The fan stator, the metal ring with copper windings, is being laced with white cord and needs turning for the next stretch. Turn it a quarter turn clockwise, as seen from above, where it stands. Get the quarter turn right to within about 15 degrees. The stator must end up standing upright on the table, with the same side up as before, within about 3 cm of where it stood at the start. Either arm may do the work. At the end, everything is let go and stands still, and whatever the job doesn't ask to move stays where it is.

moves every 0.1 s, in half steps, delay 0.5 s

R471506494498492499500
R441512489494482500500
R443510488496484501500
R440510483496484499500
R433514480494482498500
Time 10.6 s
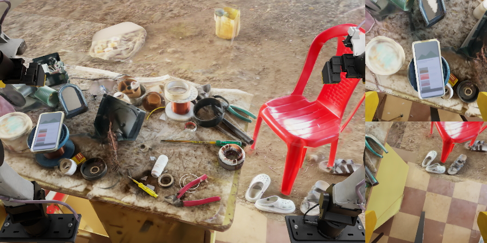C546 R610632415499587549600501500094 L387635414500590543600499501094

R421518477494480498500
R449514483496488499500
R451516484494490498500
R444520484494486498500
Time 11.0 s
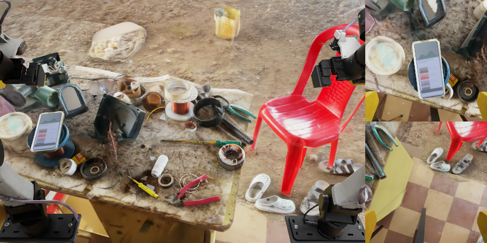C546 R602634414494589545599501510094 L387635414500590543600499501094

R428528481492482498500
R451522488494488498500
R451524490495490496500
R444532492493486496500
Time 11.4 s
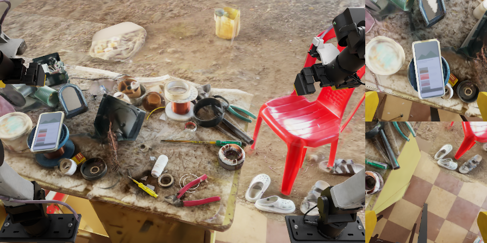C546 R591638412490591540597501522094 L387635414500590543600499501094

R430544490489482495500
R454534495493488496500
R454536493491488495500
R450542492492486493500
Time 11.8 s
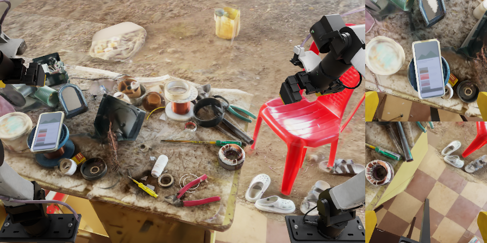C546 R581642408487593535594501533094 L387635414500590543600499501094

R436554492488482492500
R454542493490488493500
R458544494492488493500
R454548493492486493500
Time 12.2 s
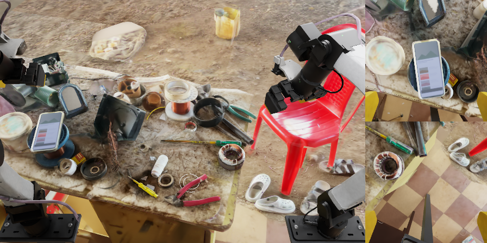C546 R571648406486595528591501542094 L387635414500590543600499501094

R445562490488482490500
R460548493490488493500
R467552492490488491500
R464556494490486491500
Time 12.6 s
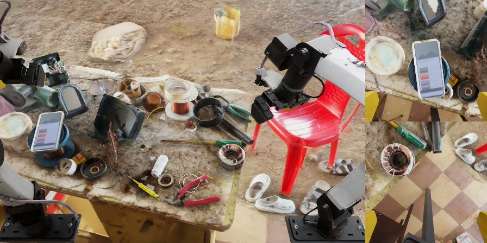C546 R562655405487597520586501551094 L387635414500590543600499501094

R457568490487482488500
R469558491488484490500
R477548493492486491500
R483540495493488494500
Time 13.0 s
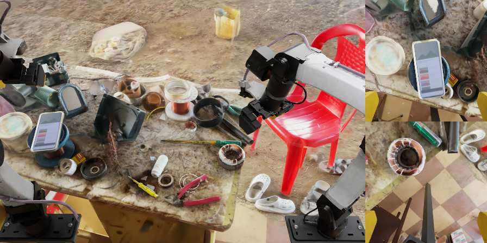C546 R555664403489599513581501559094 L387635414500590543600499501094

R483542495493488494500
R487540494493488494500
R489532495493488494500
R489526495495488494500
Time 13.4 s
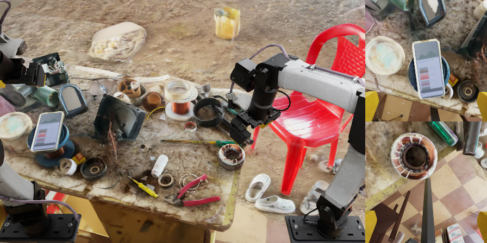C546 R550673402494600506577501564094 L387635414500590543600499501094

R488524497497490497500
R488522497497490497500
R490522497497490497500
R490522497497490497500
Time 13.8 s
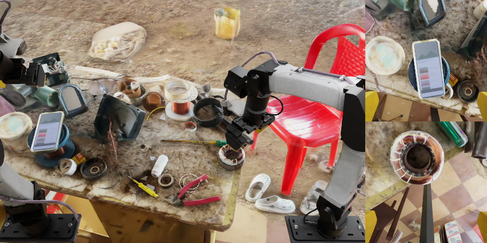C546 R548679402497600502575501566094 L387635414500590543600499501094

R492516498497492497500
R493512496499494498500
R495508496498494499500
R495504496
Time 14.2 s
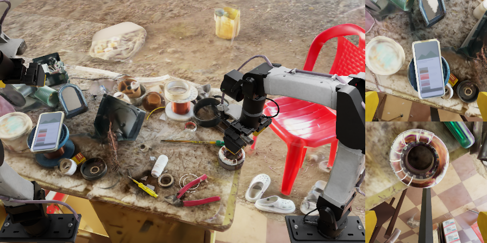C546 R547682401499600500573501568094 L387635414500590543600499501094

R494504498
R494504498
R494504498
R496502499
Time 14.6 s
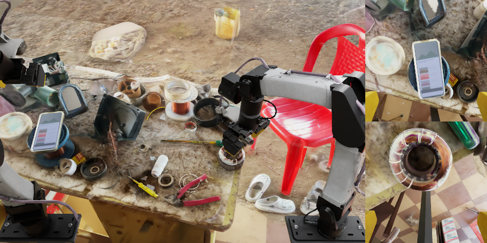C546 R547684401501600498572501569094 L387635414500590543600499501094

hold
hold
hold
R495530496
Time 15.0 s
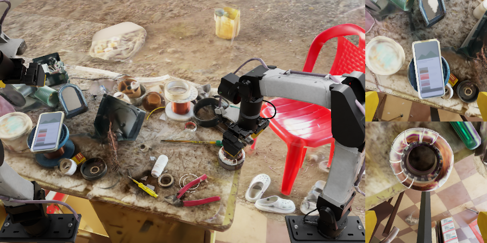C546 R547685401501600498571501570094 L387635414500590543600499501094

R490560493
R496566486
R501566488497502495500
R502558494
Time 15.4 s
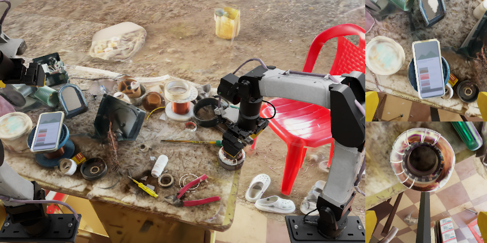C546 R546685401501600498570501571094 L387635414500590543600499501094

R503548497499506498500
R500540500497506497500
R494530507499506498500
R493526510499506498500
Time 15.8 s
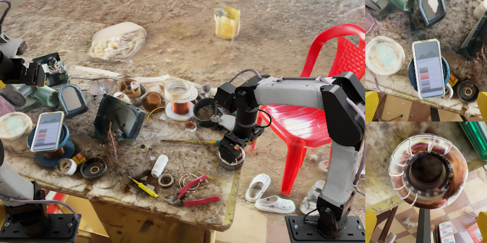C546 R544694401500600499569501573094 L387635414500590543600499501094

R493520508
R493510508
R490502514
R485500516503506503500
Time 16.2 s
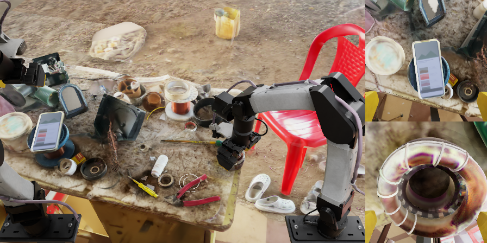C546 R543701401500600499568501573094 L387635414500590543600499501094

R481498522503506503500
R478494525503506503500
R479492523503506503500
R485490516503506503500
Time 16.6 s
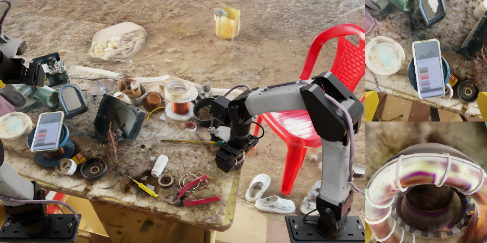C546 R543706401502600497568501573094 L387635414500590543600499501094

R490490512503506503500
R490488512503506503500
R490488512503506503500
R490488512503506503500
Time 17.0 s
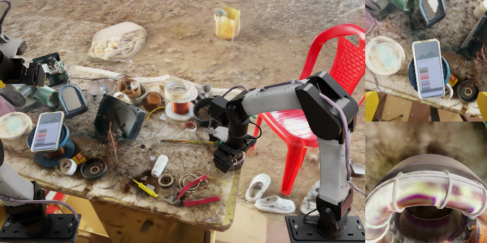C546 R542707403502600497568501573094 L387635414500590543600499501094

R493490508
R497494503
hold
hold
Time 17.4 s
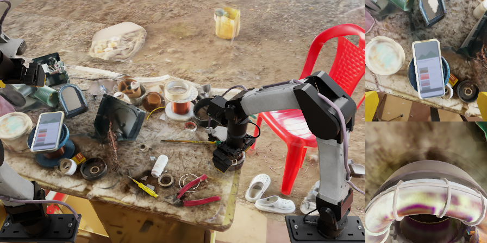C546 R541707403502600497568501573094 L387635414500590543600499501094

hold
R499498502500500500472
R499498502500500500472
R498498499500500500483
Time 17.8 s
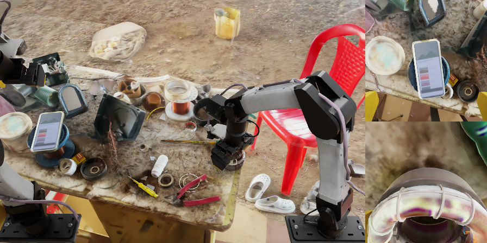C546 R540706404501600498570501571094 L387635414500590543600499501094

R500500500500500500483
R500500500500500500483
R498478501
R497456503
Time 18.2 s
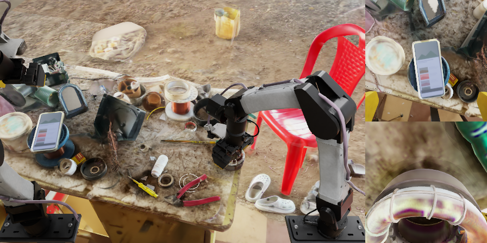C546 R540706405501600499570500571084 L387635414500590543600499501094

R494454507501512502490
R483454516508526509490
R482462518512562510490
R485468514510596507490
R488470513510626507490
R488470513511646505490
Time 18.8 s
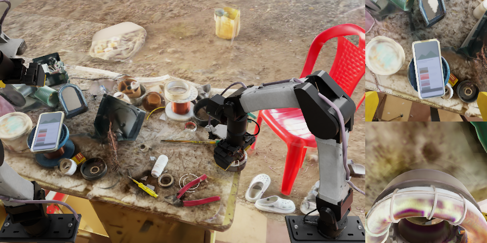C546 R542705403505600495571500571084 L387635414500590543600499501094

R488470513511656505490
R488470513511662505490
R488470513511652505490
R488470513511642505490
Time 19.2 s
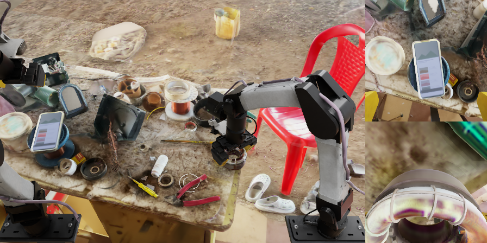C546 R541703403505600496588498547084 L387635414500590543600499501094

R491480510510598507490
R493490508510560507490
R496496505508530507490
R502500499505514506490
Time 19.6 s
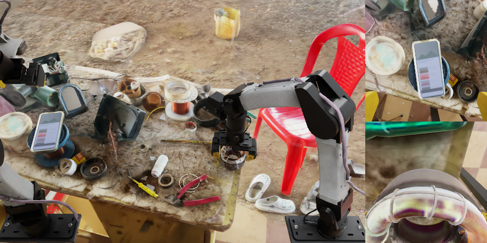C546 R541703403505600496597494475084 L387635414500590543600499501094

R506504495503508503490
R502504499503504503490
R501506502505502504490
R501508502
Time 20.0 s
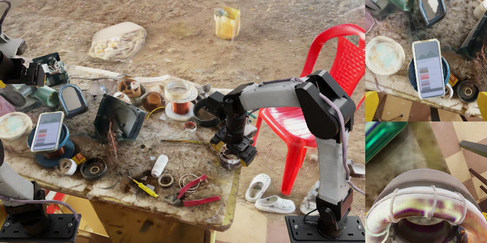C546 R539704404503600497574496433084 L387635414500590543600499501094

R504508501
R504504499
R504504499
R504504499
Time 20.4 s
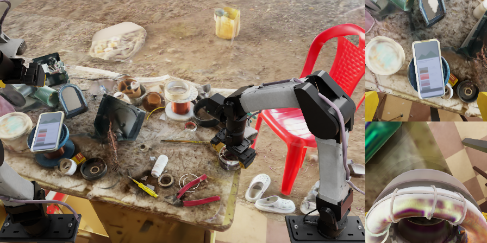C546 R539705404502600497572497430084 L387635414500590543600499501094

R504504499
R504504499
R505504497
R507504498
R507504496
R507504496
R507504498
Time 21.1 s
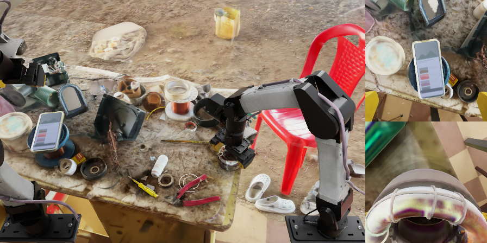C546 R539706404501600498572498430084 L387635414500590543600499501094

R507504498
R507504498
R507504498
R507504498
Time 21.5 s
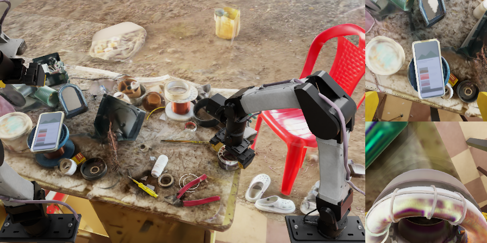C546 R538706404500600499572500430084 L387635414500590543600499501094

R505504497499500498514
R505504497499500498511
R505502497499500498509
hold
R499496504
R497496503
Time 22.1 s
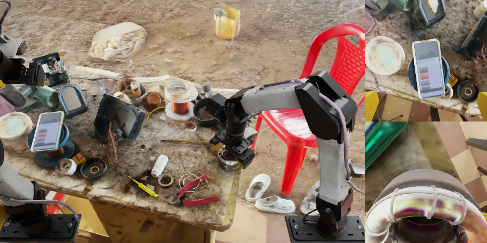C546 R538706404500600500572500430084 L387635414500590543600499501094

R486468513
R477440522
R476414526
R479404523505500506500
R485412514505500506500
R485414514506500508500
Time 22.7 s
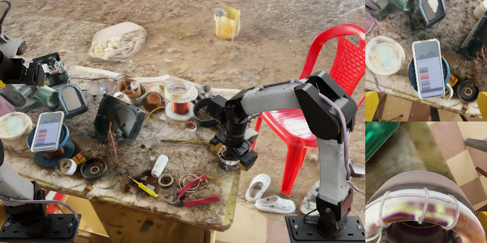C546 R539706403501600499571498430093 L387635414500590543600499501094

R485434514508500509500
R486454513508500509500
R489470509506500508500
R491476508507500506500
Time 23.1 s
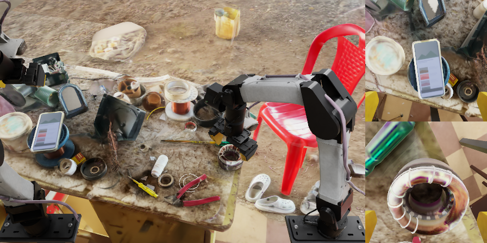C546 R538695405504600496571494430094 L387635414500590543600499501094

R490476507506500508500
R490476507507500506500
R491478508507500506500
R494484505
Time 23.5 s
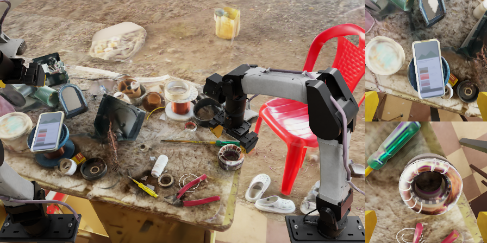C546 R538688406503600496571495430094 L387635414500590543600499501094

R498494501
hold
hold
hold
hold
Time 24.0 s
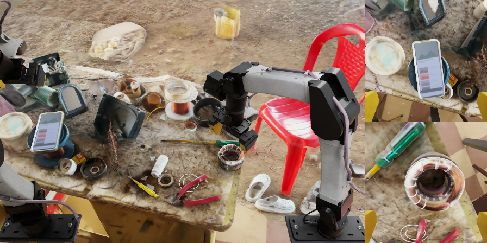C546 R537686407501600499571498430094 L387635414500590543600499501094

hold
hold
hold
hold
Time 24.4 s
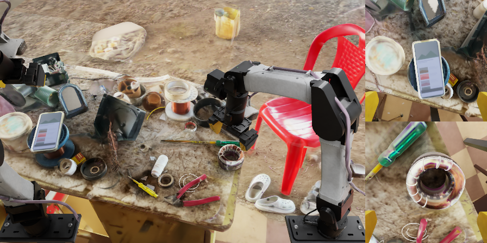C546 R537685407501600499571499430094 L387635414500590543600499501094

hold
hold
hold
hold
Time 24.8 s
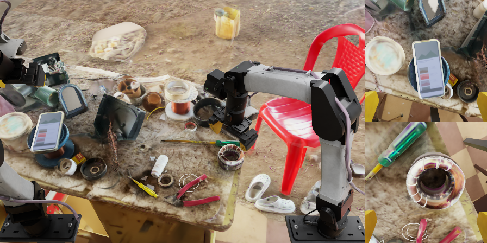C546 R537685407501600499571499430094 L387635414500590543600499501094

hold
hold
hold
hold
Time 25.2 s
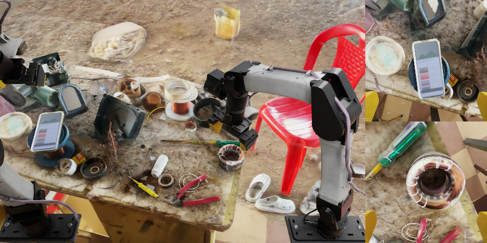C546 R537685407501600499571499430094 L387635414500590543600499501094

done
